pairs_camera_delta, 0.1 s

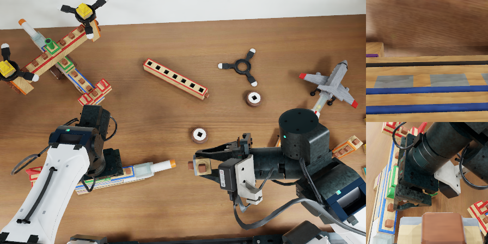R 40 79 572, -95 7 32, -13 -98 -17, 31. L -218 133 792, -14 40 91, 96 -17 23, 86. Camera 893, -1 -36 -93

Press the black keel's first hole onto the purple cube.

R: position x=+0 y=+0 z=+0 rotation rx=+0.0 ry=+0.0 rz=-0.1 grip=-31 | L: position x=+4 y=-17 z=-29 rotation rx=+1.8 ry=+0.3 rz=-0.6 grip=+1
